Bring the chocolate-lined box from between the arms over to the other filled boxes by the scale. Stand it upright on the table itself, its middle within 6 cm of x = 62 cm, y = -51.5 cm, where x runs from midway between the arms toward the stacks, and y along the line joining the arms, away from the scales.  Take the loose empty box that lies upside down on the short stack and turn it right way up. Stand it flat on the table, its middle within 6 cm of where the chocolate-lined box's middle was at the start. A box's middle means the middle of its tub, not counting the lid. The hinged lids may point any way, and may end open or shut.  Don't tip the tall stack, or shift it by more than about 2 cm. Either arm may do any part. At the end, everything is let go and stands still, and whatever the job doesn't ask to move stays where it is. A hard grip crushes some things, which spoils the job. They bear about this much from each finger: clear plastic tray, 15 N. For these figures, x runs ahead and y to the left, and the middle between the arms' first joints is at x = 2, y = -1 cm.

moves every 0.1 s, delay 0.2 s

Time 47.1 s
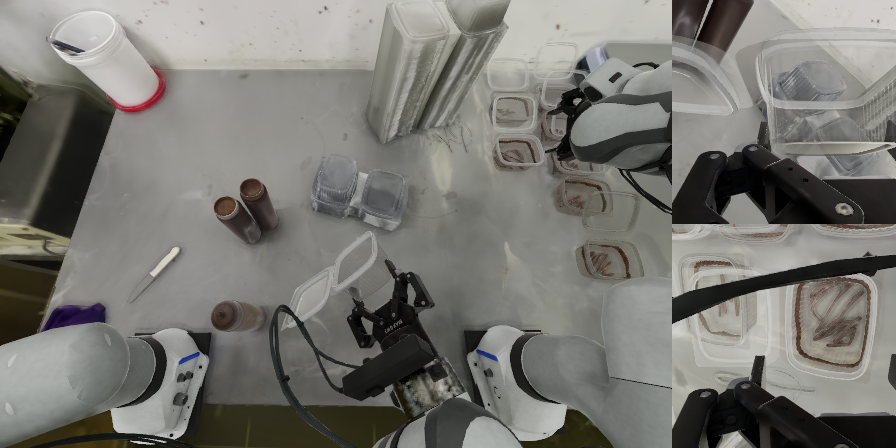C570 R631643362501591541497541409088e615514250 L514629270464532588573451548083e443543178

L495519478495498512500
L497519477496499512500
L494521475494499514500
L495518478496498512500
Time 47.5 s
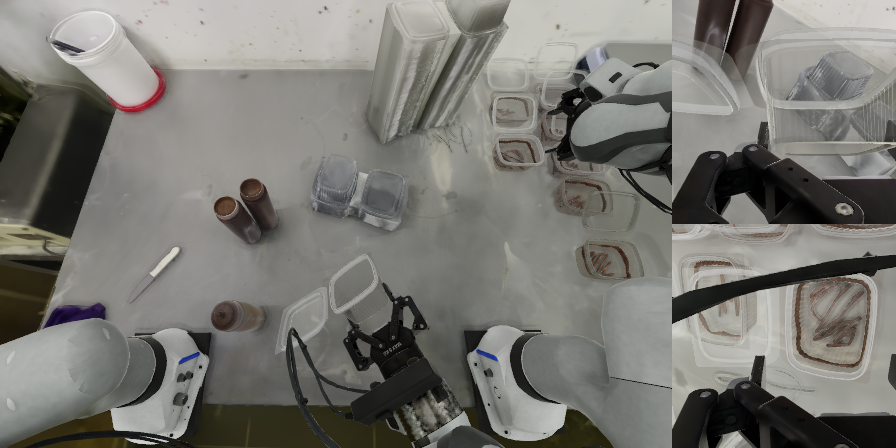C570 R631643362501591541497541409088e615514250 L512637262458530585580468551083e446548177

L494519479496498510500
L489522478495498511500
L490518480496499509500
L487518483498500507500
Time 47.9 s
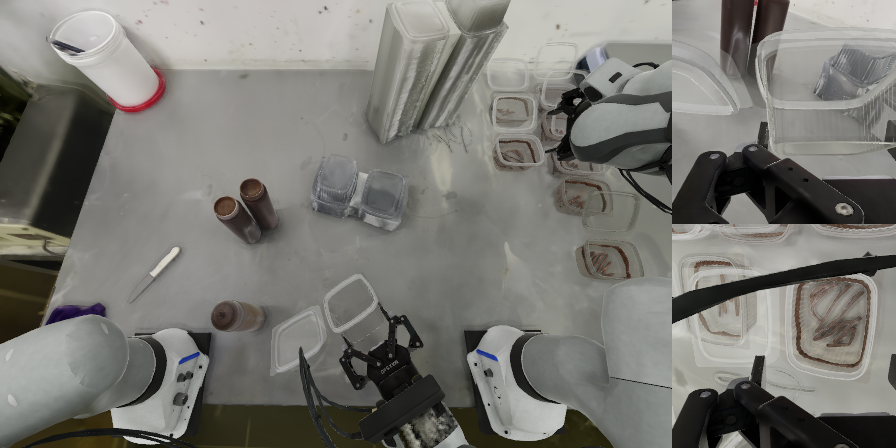C570 R631643362501591541497541409088e615514250 L508646252451527583583486554083e449553175

L482521483497499506500
L482518485497499505500
L482518486498499504500
L480518487498499503500
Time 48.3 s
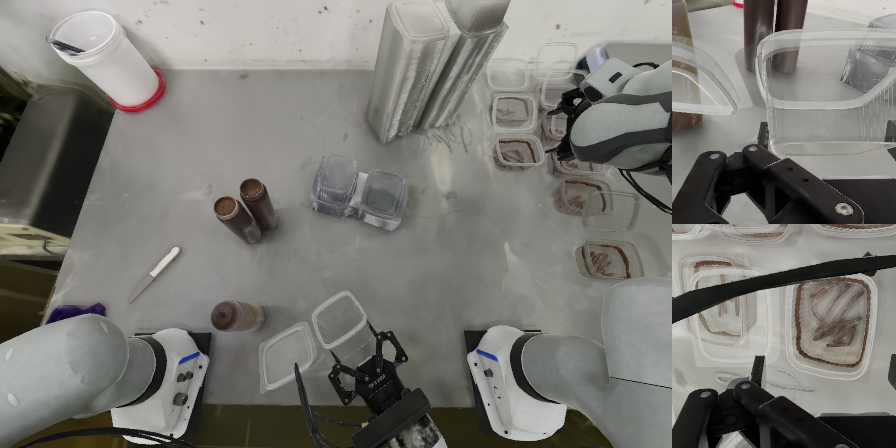C570 R631643362501591541497541409088e615514250 L503652247449525582584493554083e449556173

L479519488499499503500
L488512493
L491509494498500501500
L490509494498499501500
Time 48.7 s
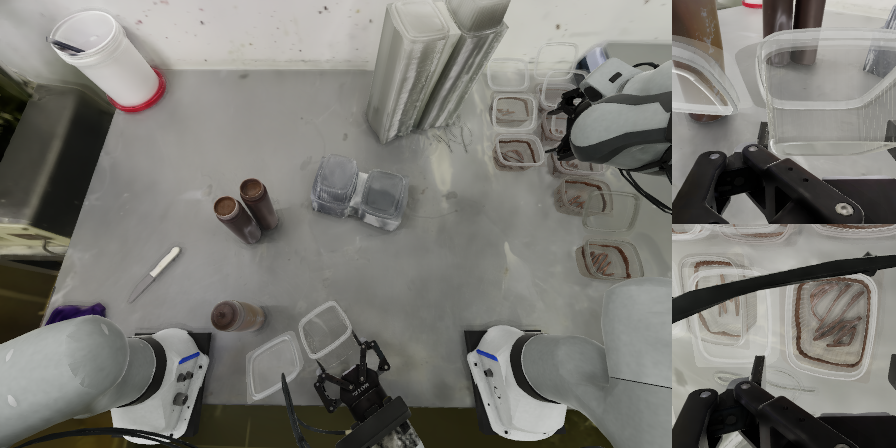C570 R631643362501591541497541409088e615514250 L496659243448523582584496554083e448558171

L488510492498499502500
L490509493
L493506494
L494505496
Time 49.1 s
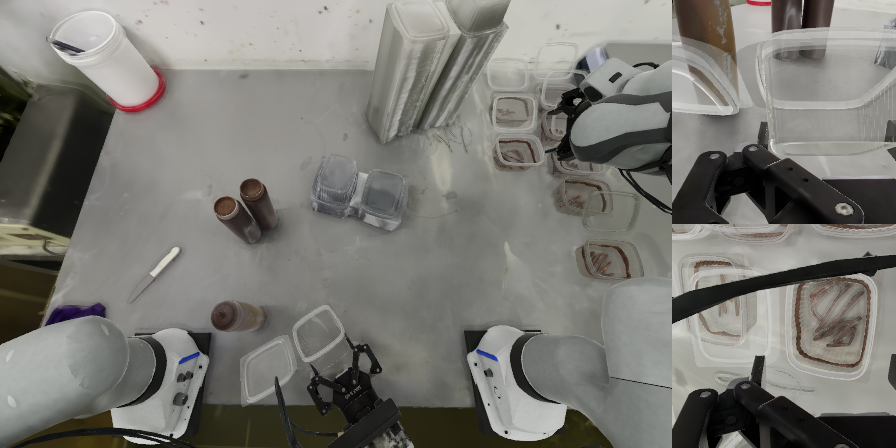C570 R631643362501591541497541409087e615514250 L493662241447524581584498555083e447559170

L495505496499500501500
L494506496
L493506495
L494505496499500501500
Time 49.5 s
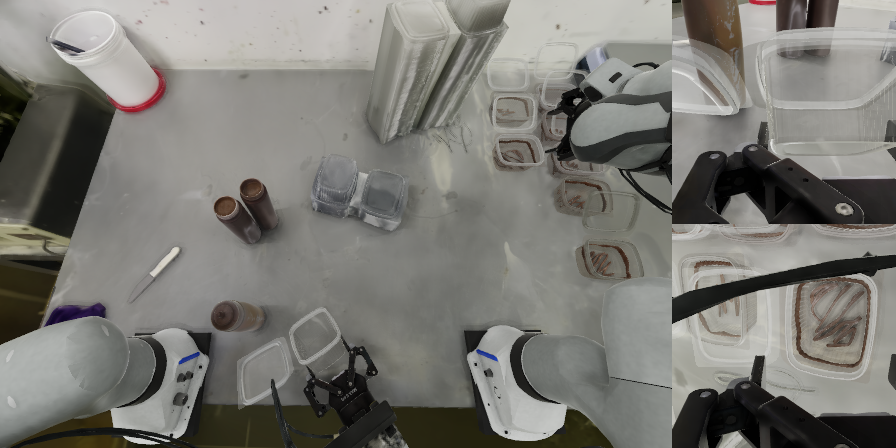C570 R631643362501591541497541409087e615514250 L491663240447524581584499555083e447559169

L497503497
L499502498
L499502498
L499501498
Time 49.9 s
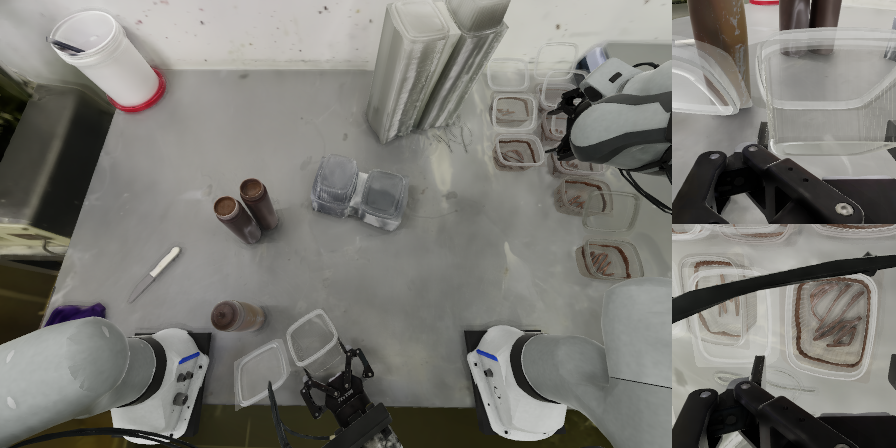C570 R631643362501591541497541409087e615514250 L490664239447523582584499554083e446560169

L499501498
hold
hold
hold
hold
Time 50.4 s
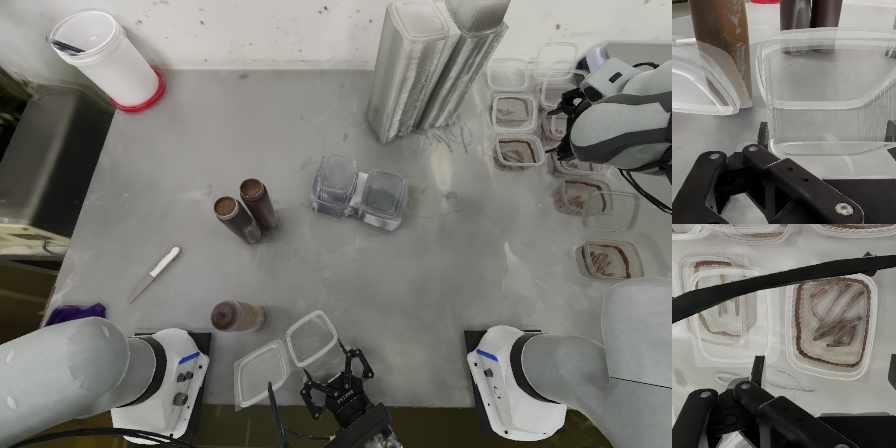C570 R631643362501591541497541409087e615514250 L490665239447524581584500555083e447561168

L501505498
L502509496
L505512493499500500500
L507510491498500499500
L509508488497499498500
L509508488497499498500
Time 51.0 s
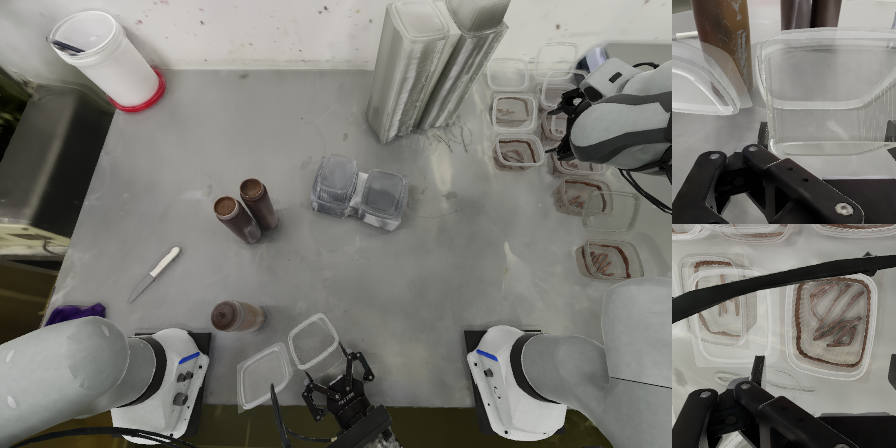C570 R631643362501591541497541409087e615514250 L491668236447525581584500554083e448562168

L507509489497500498500
L506509491497500498500
L505510492497500498500
L505511493497500498500
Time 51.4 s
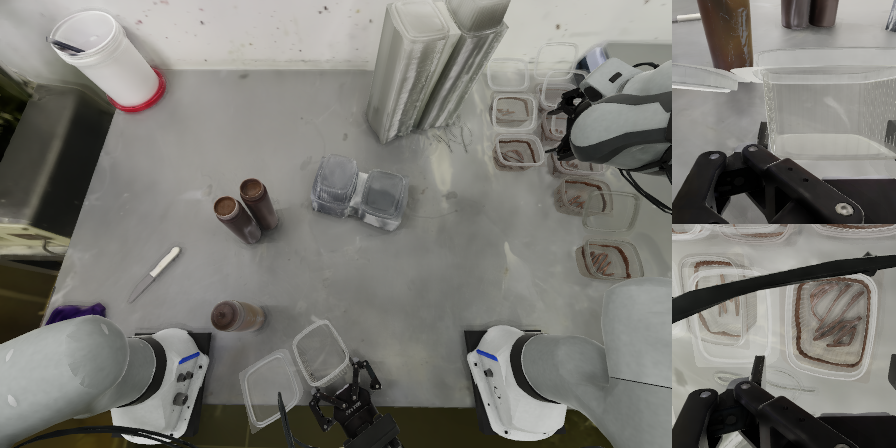C570 R631643362501591541497541409087e615514250 L494671232448530580584500555083e448563168

L505512493497500498500
L505513493496500497500
L505511494497500498500
L503507497498500499500
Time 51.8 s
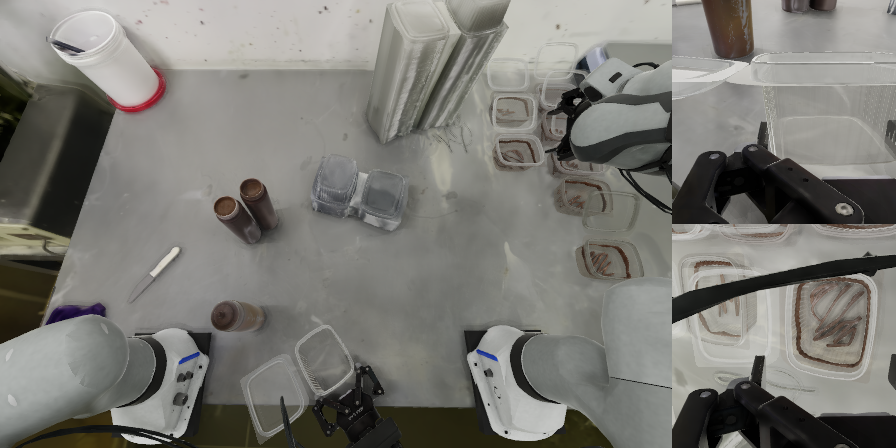C570 R631643362501591541497541409087e615514250 L496675229449535578584500555083e449564168

L502503499
hold
L500501500500500499505
L500501500500500499505
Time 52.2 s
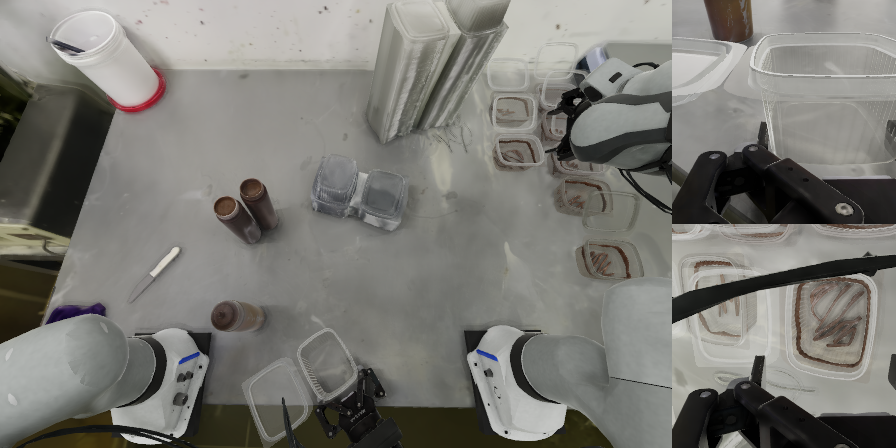C570 R631643362501591541497541409087e615514250 L497676228449537578584501555082e449564169

hold
hold
hold
hold
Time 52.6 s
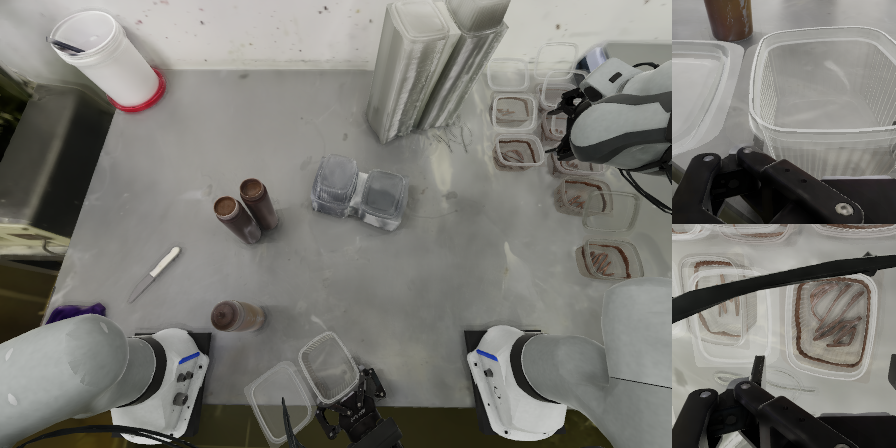C570 R631643362501591541497541409087e615514250 L497677228449537578584500555087e449564169

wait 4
L502500497
L504500494
L507499489
L508500487
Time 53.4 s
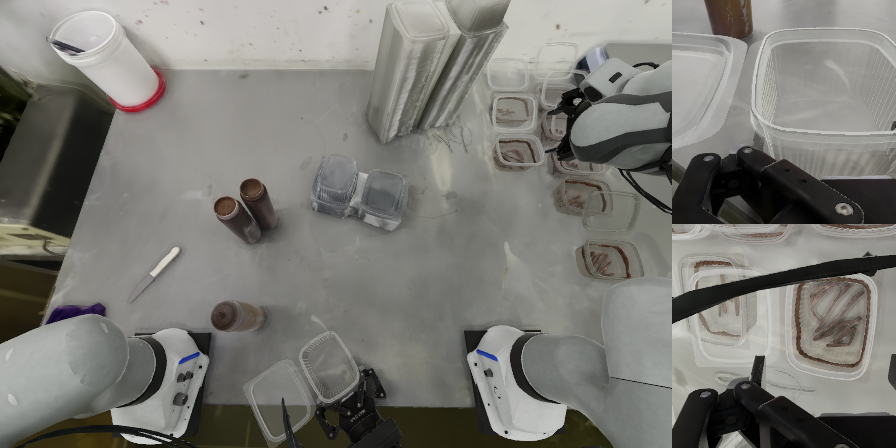C570 R631643362501591541497541409087e615514250 L498677227449538577584500555087e449565168

L511500484
L512499482
L513492480
L513486481
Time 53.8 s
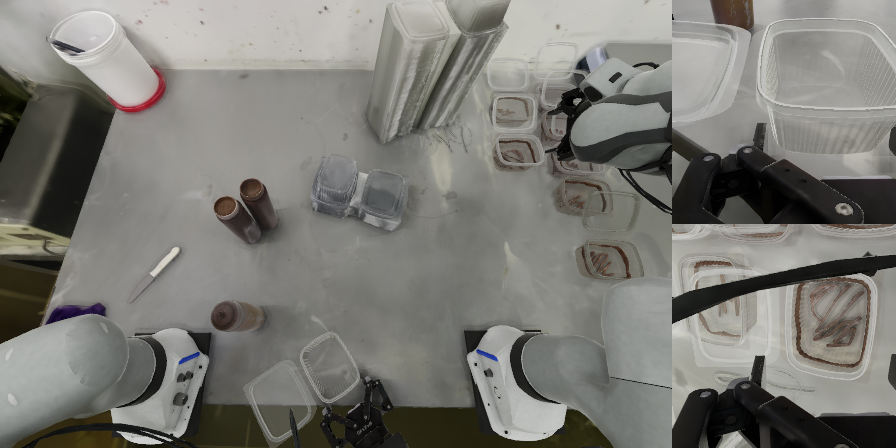C570 R631643362501591541497541409087e615514250 L502676221450538578584499555087e450566168

L511475484
L509467488
L507462491
L506463492
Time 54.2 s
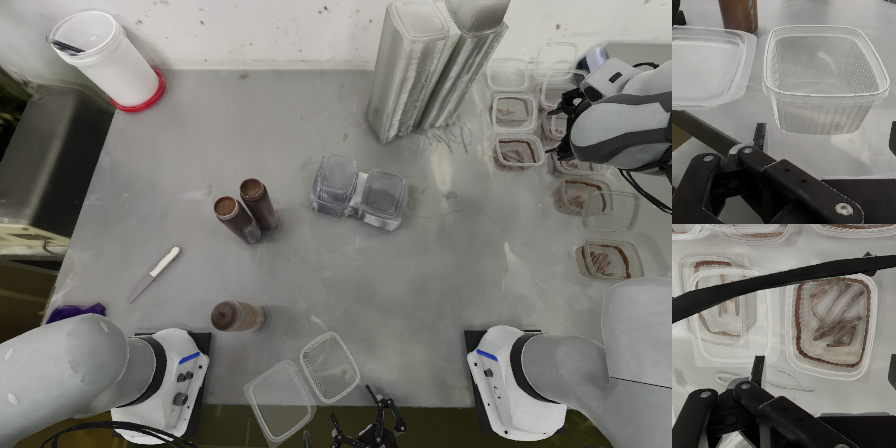C570 R631643362501591541497541409087e615514250 L506667214449538577583500555087e449565168

L504474495
L503483497
L501494499
L501498500
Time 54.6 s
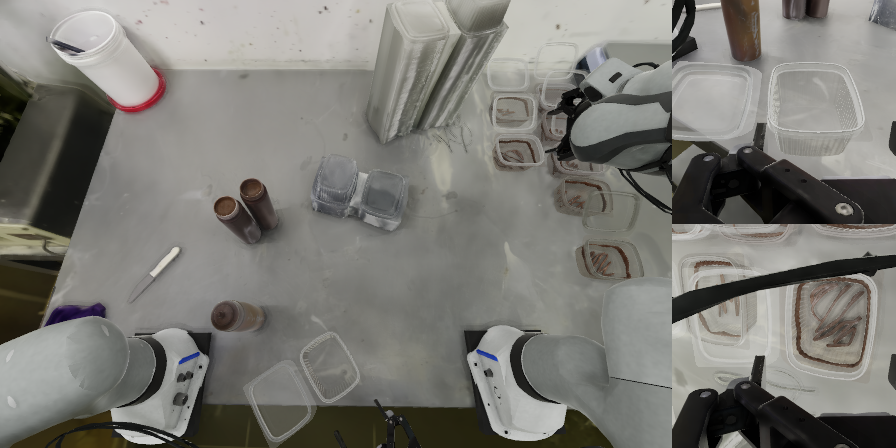C570 R631643362501591541497541409087e615514250 L508656211449538577583500555087e447561169

hold
hold
hold
hold
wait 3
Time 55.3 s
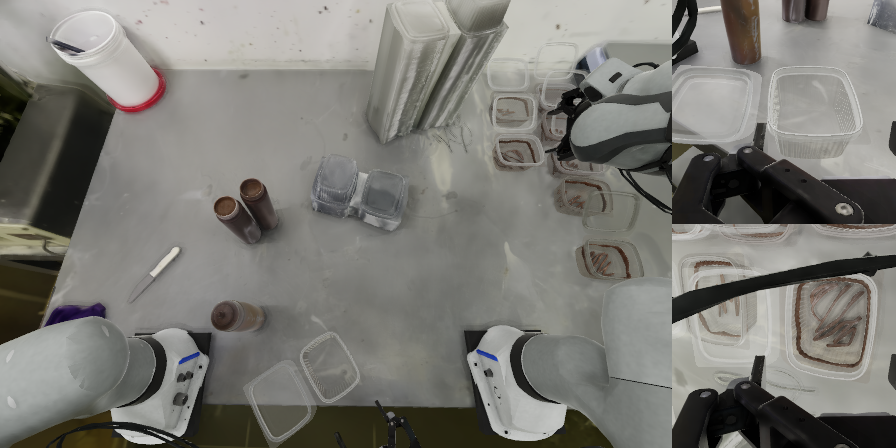C570 R631643362501591541497541409087e615514250 L508655211449537578584500555087e447560169

hold
hold
hold
hold
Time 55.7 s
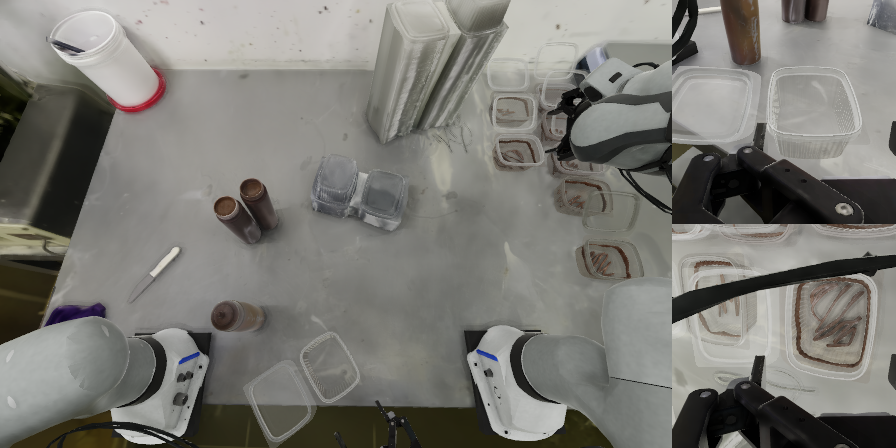C570 R631643362501591541497541409087e615514250 L508655211449537578584500555087e447560169

hold
hold
hold
hold
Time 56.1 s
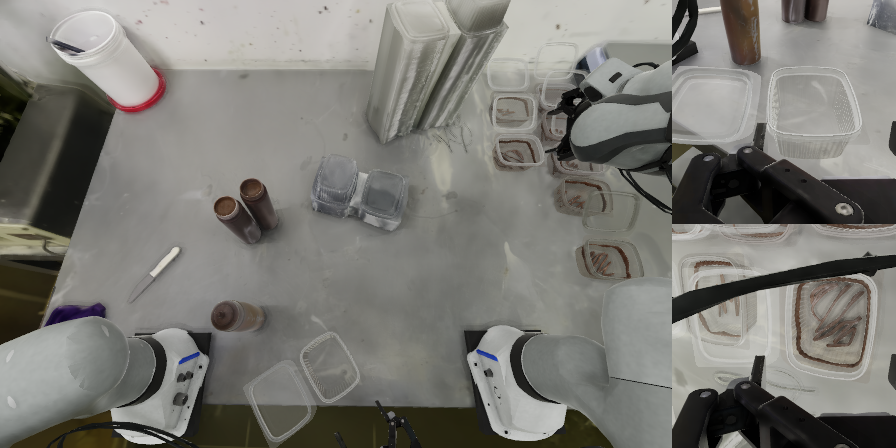C570 R631643362501591541497541409087e615514250 L508655211449537578584500555087e447561169

done
